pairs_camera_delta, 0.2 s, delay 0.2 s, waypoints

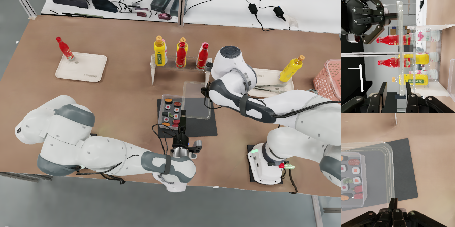R 204 -72 1051, -1 41 91, 99 11 -3, 1. L 61 4 1018, 10 -92 39, -1 39 92, 33. Camera 1181, 2 -41 -91

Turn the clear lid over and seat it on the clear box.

R: grip=-1 | L: position x=-1 y=-2 z=+4 rotation rx=-2.1 ry=+0.2 rz=+1.2 grip=-33
